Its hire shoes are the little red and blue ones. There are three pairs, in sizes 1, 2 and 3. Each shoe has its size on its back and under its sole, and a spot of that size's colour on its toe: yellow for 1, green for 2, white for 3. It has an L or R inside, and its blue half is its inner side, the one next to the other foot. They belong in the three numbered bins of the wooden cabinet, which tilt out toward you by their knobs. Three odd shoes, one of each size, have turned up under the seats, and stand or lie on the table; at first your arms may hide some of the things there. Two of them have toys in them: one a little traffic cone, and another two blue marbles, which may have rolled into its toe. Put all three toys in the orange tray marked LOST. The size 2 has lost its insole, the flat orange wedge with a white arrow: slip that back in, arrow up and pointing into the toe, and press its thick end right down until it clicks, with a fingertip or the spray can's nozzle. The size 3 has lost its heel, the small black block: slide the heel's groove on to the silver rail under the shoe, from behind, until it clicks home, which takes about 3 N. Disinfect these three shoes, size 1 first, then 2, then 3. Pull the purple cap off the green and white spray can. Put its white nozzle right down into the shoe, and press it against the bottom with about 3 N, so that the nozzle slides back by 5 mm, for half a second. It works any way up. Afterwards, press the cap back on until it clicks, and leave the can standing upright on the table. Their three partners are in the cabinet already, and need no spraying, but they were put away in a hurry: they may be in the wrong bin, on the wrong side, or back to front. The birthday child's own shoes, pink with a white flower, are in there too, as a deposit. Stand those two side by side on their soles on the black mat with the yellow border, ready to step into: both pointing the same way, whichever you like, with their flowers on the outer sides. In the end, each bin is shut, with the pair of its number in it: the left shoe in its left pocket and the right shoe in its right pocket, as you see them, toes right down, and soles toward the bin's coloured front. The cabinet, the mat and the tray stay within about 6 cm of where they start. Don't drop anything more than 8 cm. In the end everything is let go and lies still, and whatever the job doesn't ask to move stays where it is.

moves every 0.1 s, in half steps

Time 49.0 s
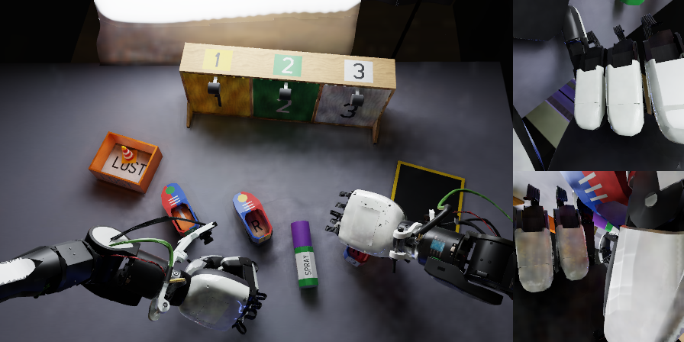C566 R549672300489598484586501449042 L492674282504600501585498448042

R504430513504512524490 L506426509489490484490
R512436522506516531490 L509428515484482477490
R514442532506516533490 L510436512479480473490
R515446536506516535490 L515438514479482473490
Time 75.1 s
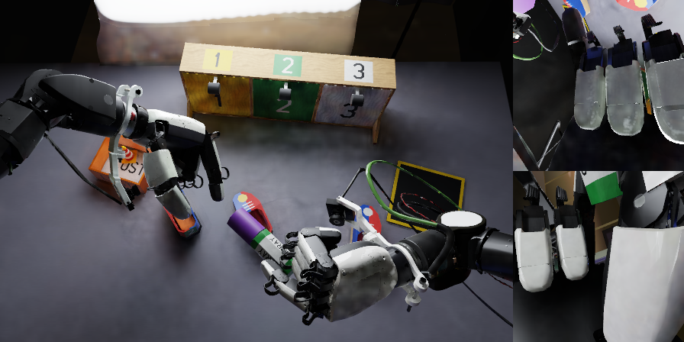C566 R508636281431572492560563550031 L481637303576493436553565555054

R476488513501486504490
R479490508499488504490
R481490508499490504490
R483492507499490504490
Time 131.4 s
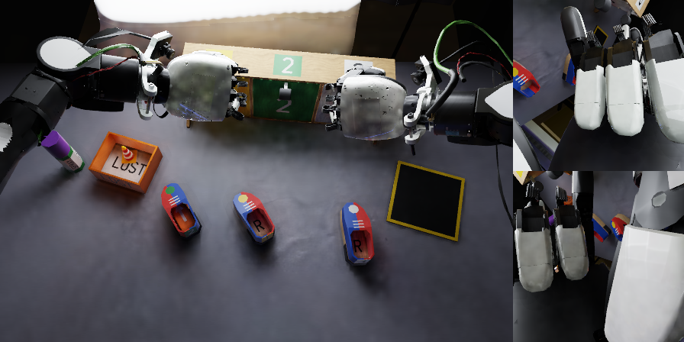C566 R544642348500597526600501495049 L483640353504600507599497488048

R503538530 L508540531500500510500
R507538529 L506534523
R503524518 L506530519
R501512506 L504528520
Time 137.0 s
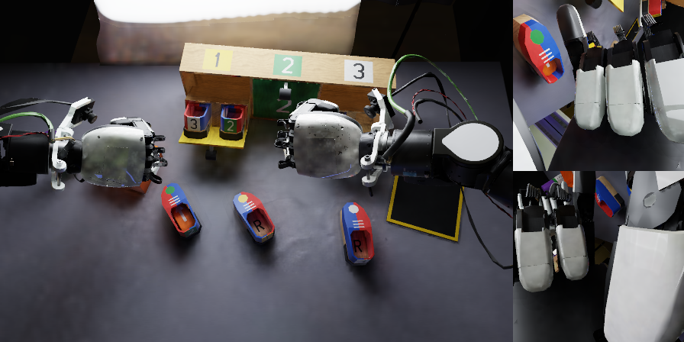C566 R523640332489596525599510503040 L450654332501600505599500490038

R458482548504502497500
R449476564506504497500 L506502499
R451490568503508495500
R458508569501510492500
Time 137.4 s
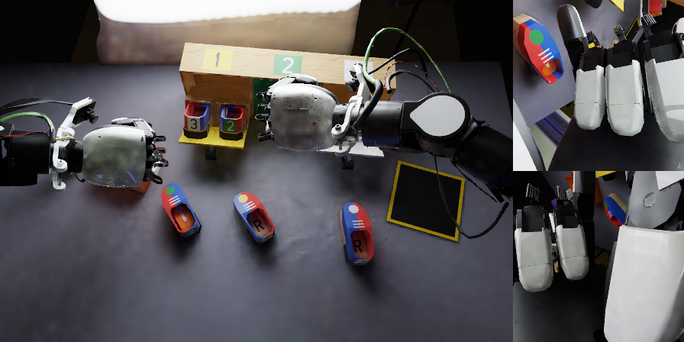C566 R516638343495596526600506498040 L450654332501600505599499489038

R463516566500510490500
R473526554501506492500
R483536540499502494500
R494540532
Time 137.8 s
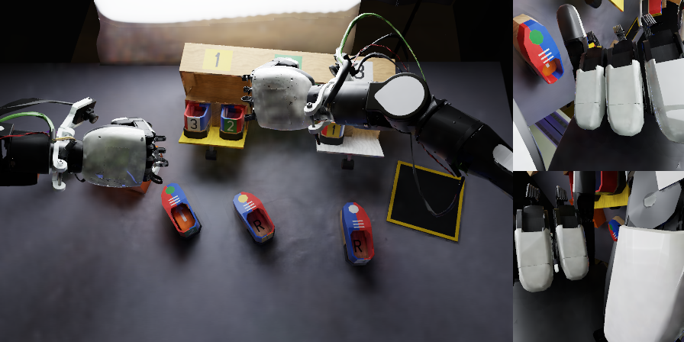C566 R513642352500596527600501494040 L450654332501600505599499489038

R501540526
R501524516500500500467
R499510506500500500467
R498502500498500500477
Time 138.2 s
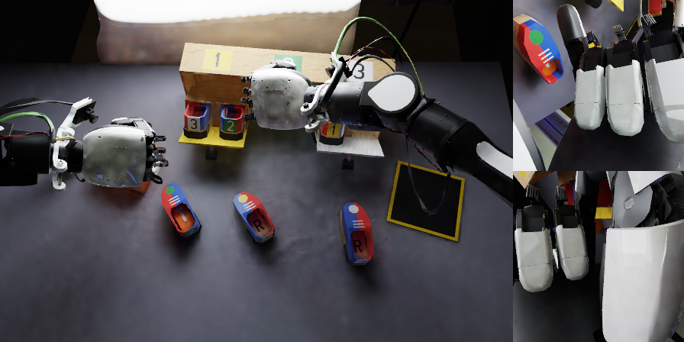C566 R513647355501597526600501495019 L450654332501600505599499489038

R498500502500500500492
R500500502500500500494
R502500502500500500494
R502500502500500500494
R503510473
R502520445500502500490
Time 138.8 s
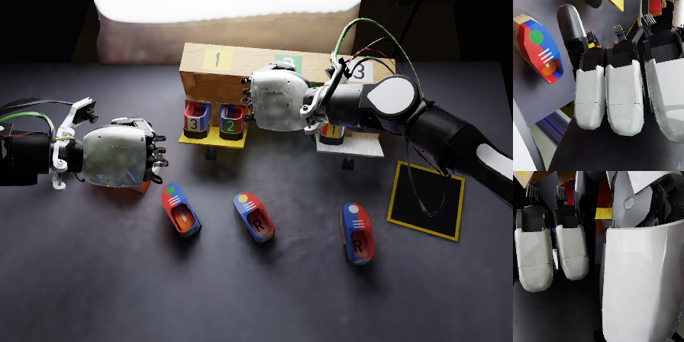C566 R512648354501596528600501494019 L450654332501600505599499489038

R499518449
R499528447
R497538440
R499534449
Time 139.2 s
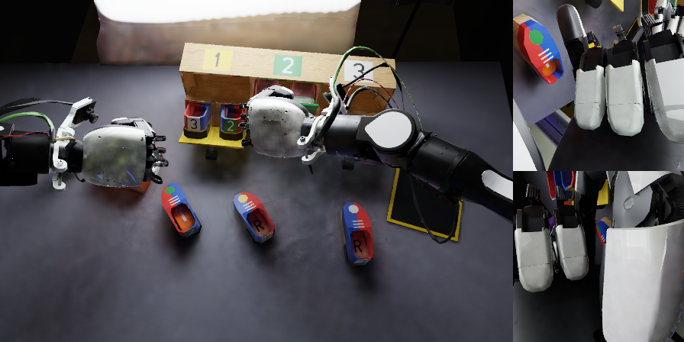C566 R512652345501596528600501494019 L450654332501600505599499489038

R501546449
R499554449
R501548459
R499558460495500497490
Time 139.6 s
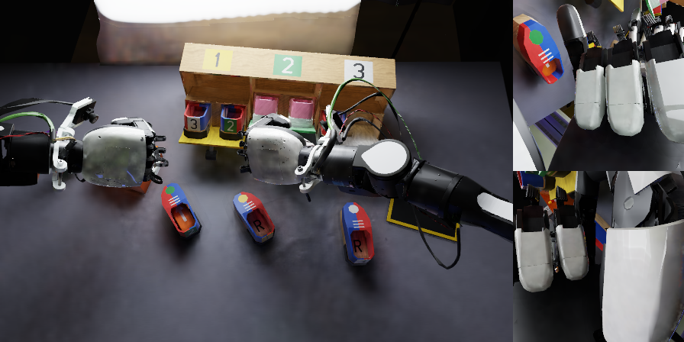C566 R511660337500596527600502495019 L450654332501600505599499489038

R491562463
R494554469
R499534482495500497529
R499512492498500498529
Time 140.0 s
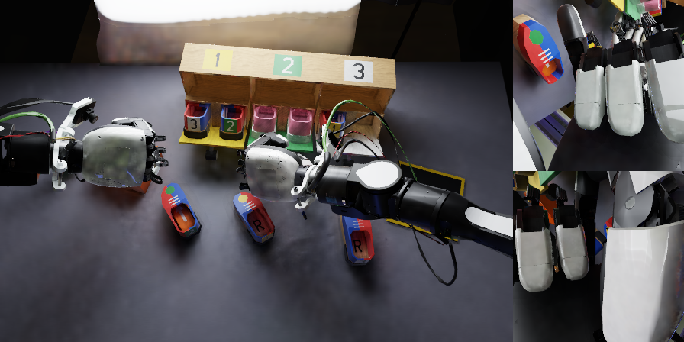C566 R510667333501597526600500494024 L450654332501600505599499489038

R497504496498500500522
R498500498500500500514
R498500498500500500509
R498500498500500500507
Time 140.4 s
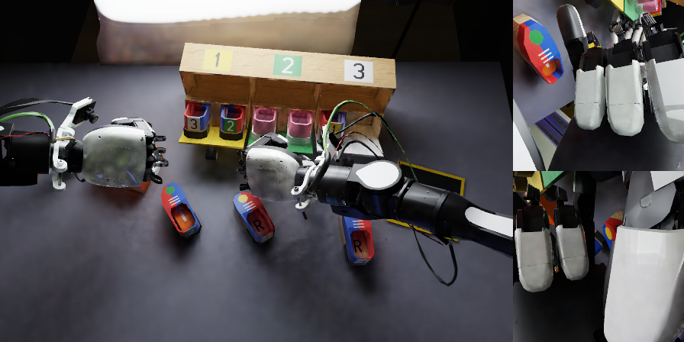C566 R511667333501597526600500494037 L450654332501600505599499489038

R500500498500498500505
R500500498500498500505
R500500500500500500505
R500480478500502502505
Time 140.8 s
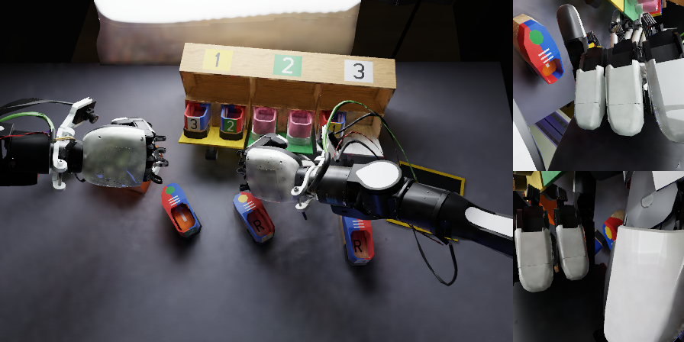C566 R511667333502597526600500494038 L450654332501600505599499489038

R500458457
R499464460
R519460468501494504511
R543460468499492506511
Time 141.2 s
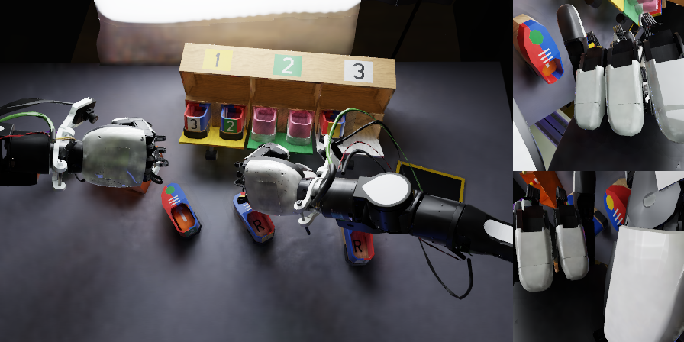C566 R510662326499597525600502496040 L450654332501600505599499489038

R557458469499492506509
R570468481499496504507
R580478494500500500506
R587484500500502498505
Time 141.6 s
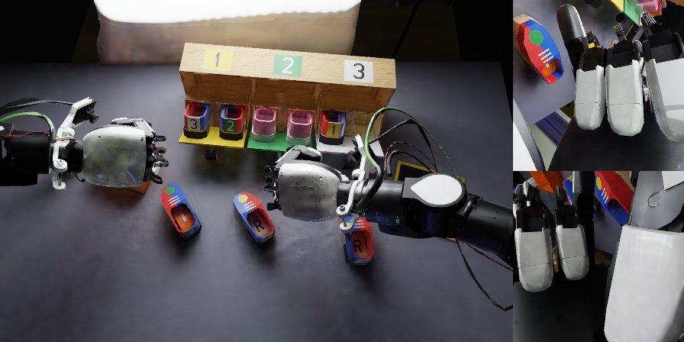C566 R522655321495597524600505500045 L450654332501600505599499489038

R591488508499506496505
R590490514501506496500
R582490516503506495500
R561494511502506498500
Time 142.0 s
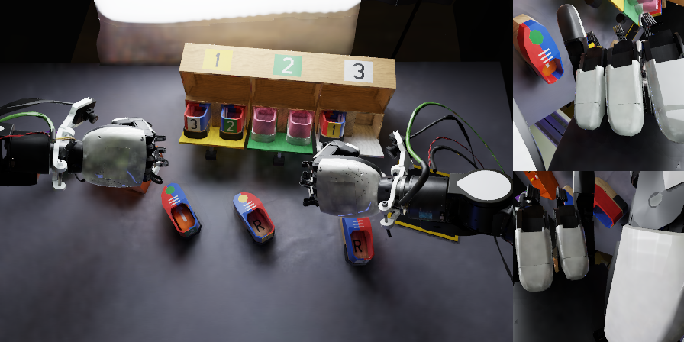C566 R536654323497597525600503498045 L450654332501600505599499489038

R553496513502506498500
R545498510
R540498509502502498500
R536498510501504496500
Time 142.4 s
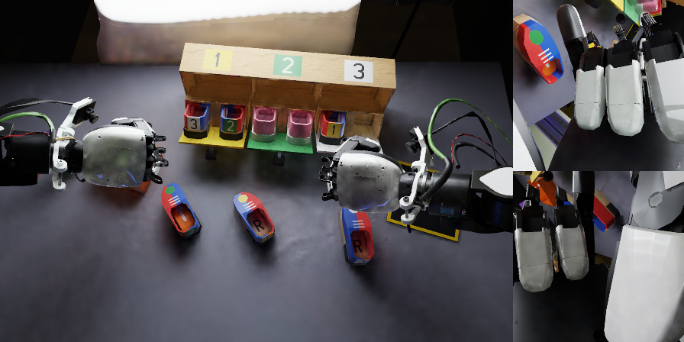C566 R543653324499597525600502496045 L450654332501600505599499489038

R530498509
R523498506
R521498506
R521500504
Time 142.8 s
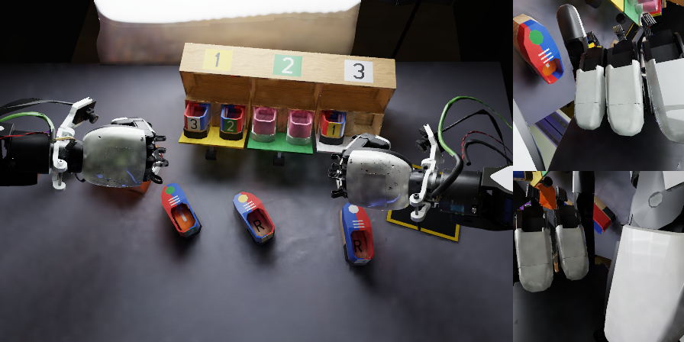C566 R547653325500597526600501495045 L450654332501600505599499489038

R521498506502502498500
R521498504
R515498503
R509500503
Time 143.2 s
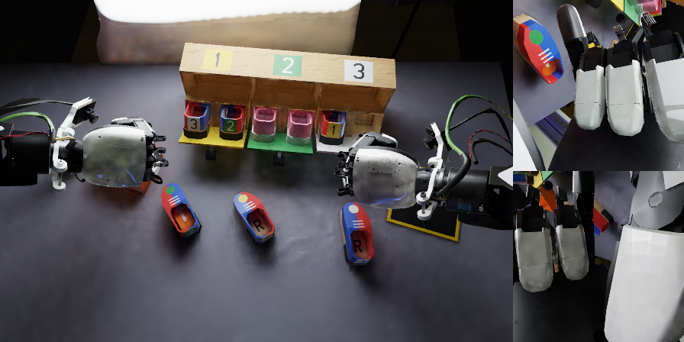C566 R549653326501597526600500495045 L450654332501600505599499489038

R504500501
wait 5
R481490516491500506500 L526488508495502497511
R457480530484498511500 L553476515493506493511
R439468546484498515500 L574466525494508489509
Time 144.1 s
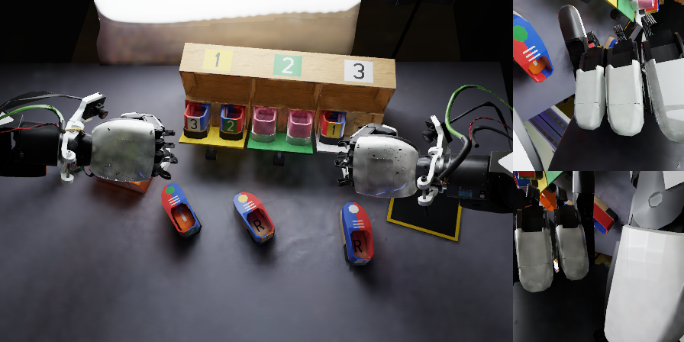C566 R548652329499598518600503493045 L456652333504600500599496488043

R445476530490496512500 L550478517497506492506
R452486535491498504500 L545486522497502496505
R453494543484500499500 L552490529494502501500
R447492554482502499500 L564486539494502501500
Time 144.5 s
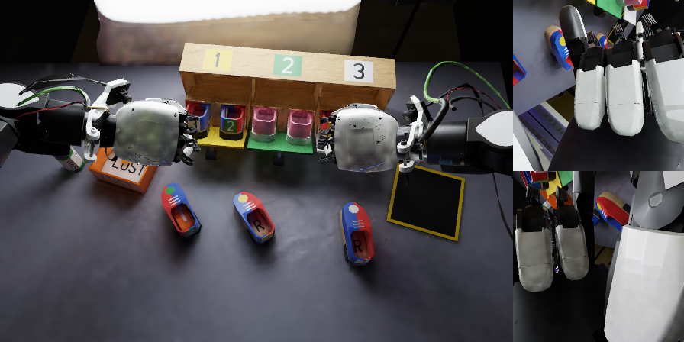C566 R541650335497600506600503491045 L466650337505600495599494486045

R454502551486502501500 L557502545497500505500
R467516541491500497500 L537516544497496509500
R483524530493502495500 L522522541498494511500
R489518516495502497500 L511514526499496506500
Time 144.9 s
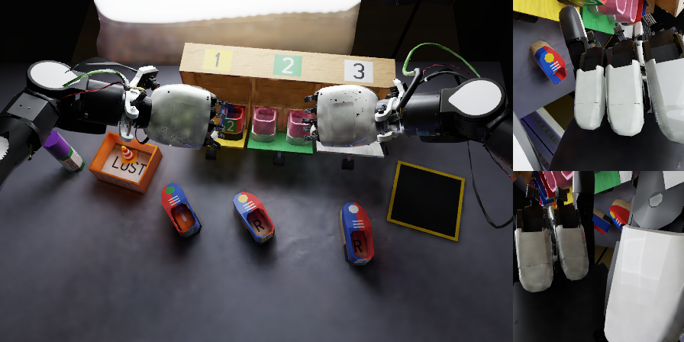C566 R537652343499600500599501489045 L474652344501600492599498487045

R490516512 L504512520
R494516511 L499516516
R496518511 L497518517
R496512509 L500516510
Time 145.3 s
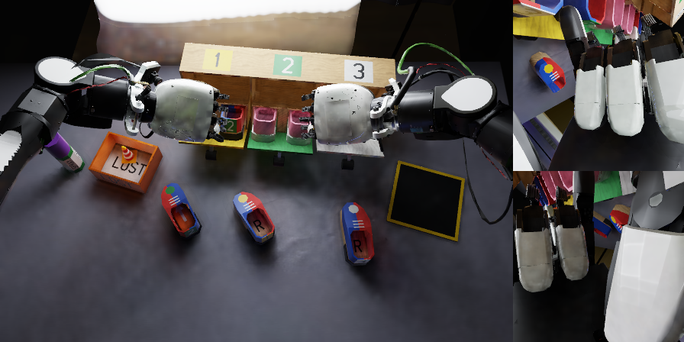C566 R536654344498600499599501489045 L474654348501600493599498488045

R497512509 L499512508
R500512510 L500510510
R500516512 L498512511
R500514510 L498514511
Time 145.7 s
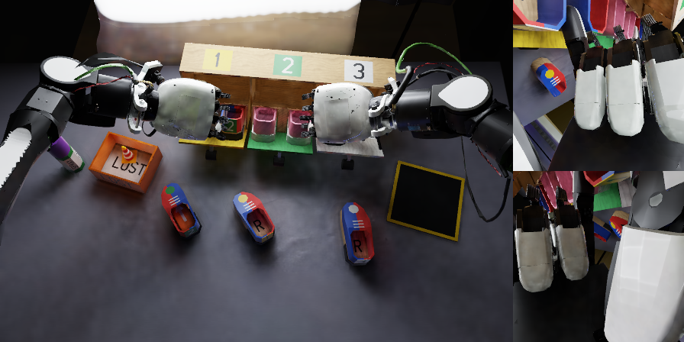C566 R537656346499600500599501489045 L474656349501600493599498488045

R495510507 L499510508
R494506503498498500473 L499506504498500500473
R494504501500498500473 L498502502500502500473
R496502499500498500482 L498502500500500502482
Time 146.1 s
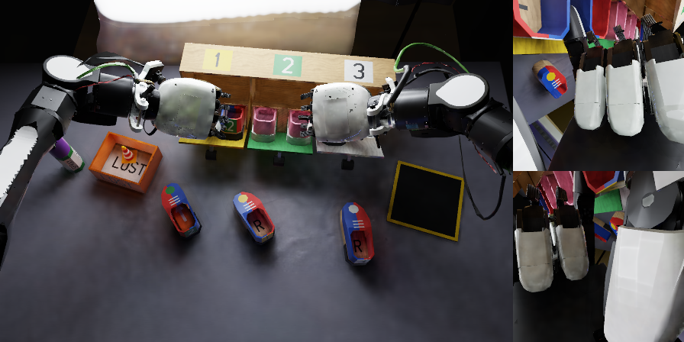C566 R536657347499600499599501490039 L474657350501600493599498488037

R498502500500500498485 L498502500500500502486
R498502500500500498485 L500500500500500500486
R498502500500500500485 L498500500500500500486
hold
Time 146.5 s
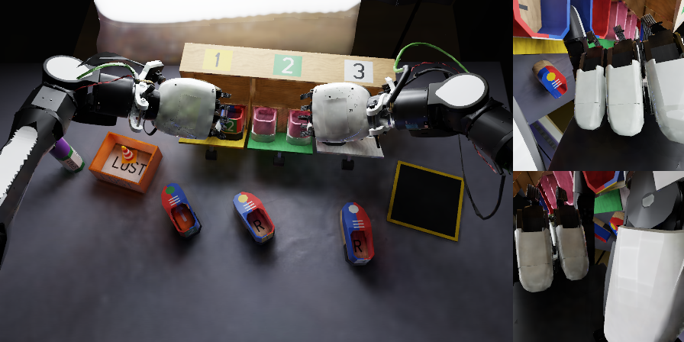C566 R536657347499600499599501490039 L474657350501600493599498488037

hold
hold
hold
R500480476 L496482476
R499458451 L491462453
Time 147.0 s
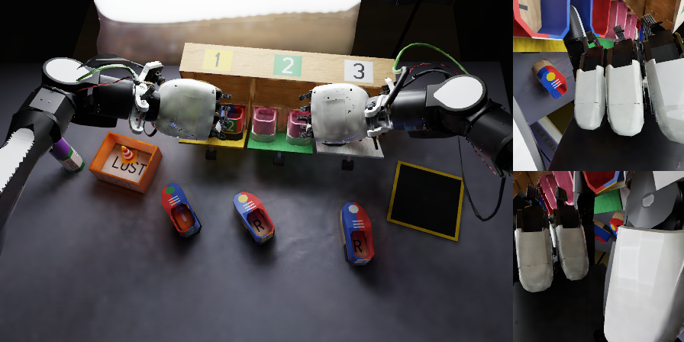C566 R536657347500600499599500489039 L474657350500600493599499489037

R492434422 L486448421
R493422408 L487440409499502496490
R476418411499496506490 L476432413502506487490
R458420416496494509490 L467428421502510479490
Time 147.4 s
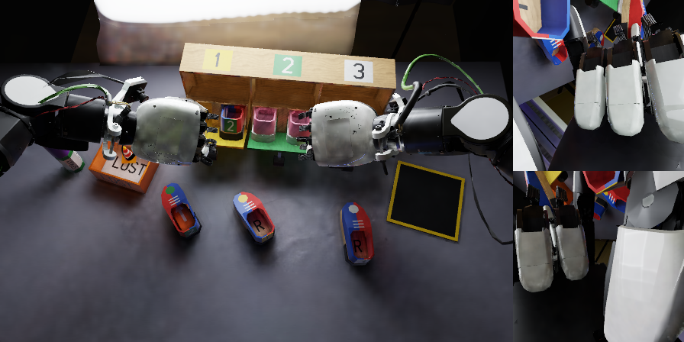C566 R534647331501600496599499489039 L471647334503600492599496486037

R437438444496492509490 L452442440501506484490
R426456471499490506490 L445460455500502490490
R422470484501490504490 L446470463501500494490
R439478489501492504490 L463480474
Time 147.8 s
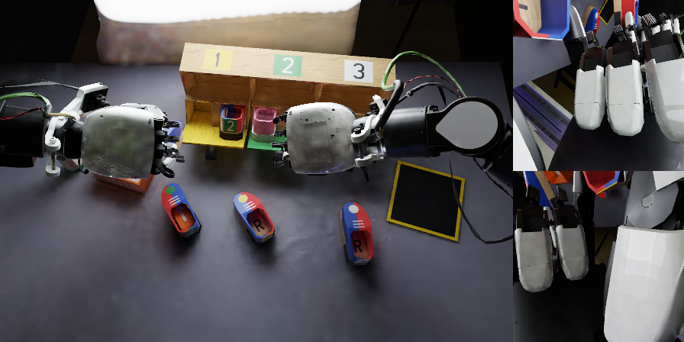C566 R522638324498600494600502493039 L461637325511599493598488484037

R434480494500494502490 L457486477500498500490
R427482499 L443490476503496504490
R415480501 L432492474501496504490
R411482502504496501490 L431504478498494511490
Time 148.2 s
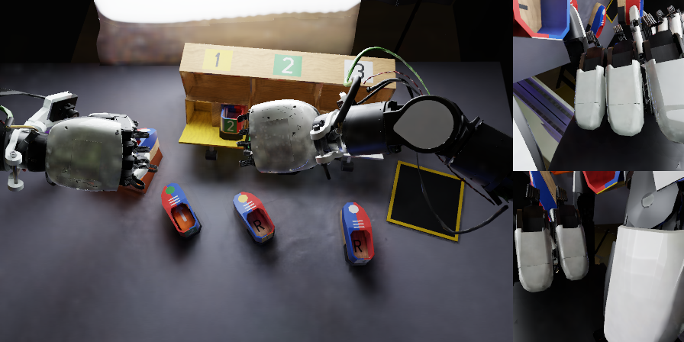C566 R510636324499600494600501494039 L450636320508599494599491486037

R411486504 L434518482497494515490
R412488506 L436526485497496517490
R410492508502498502490 L461516489498498511490
R413496512504500499490 L485502497
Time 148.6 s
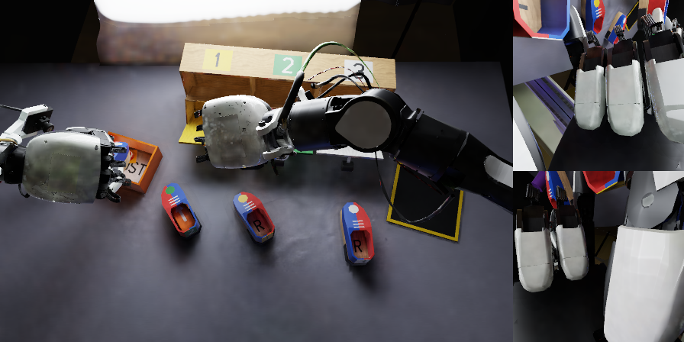C566 R495636326500600496600500494039 L440640317499600492599500488037

R415498511504500499490 L500496500
R415504513504502499490
R418512517506504499490
R424512516506504501490
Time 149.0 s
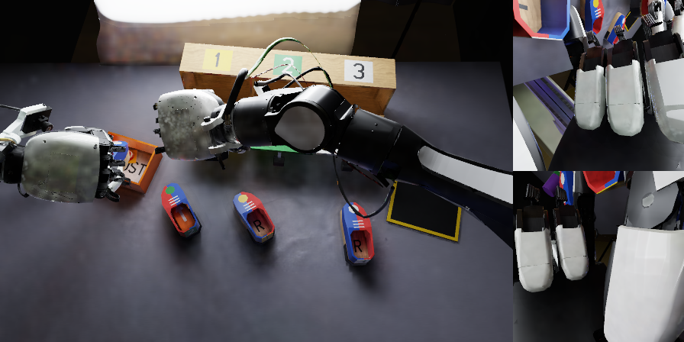C566 R481638330501600500600499491039 L440640318499600492599500488037

R447510508
R461512511502502500490
R473514517504504497490
R477514518504506497490
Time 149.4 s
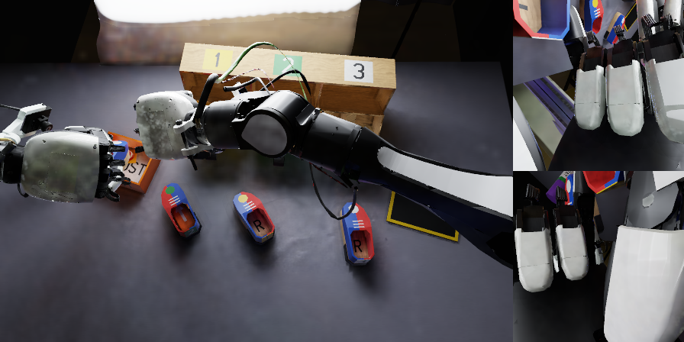C566 R475641333502600502599498488039 L440640318499600492599500488037

R478512512
R479510508502504500490
R485506509
R487504508
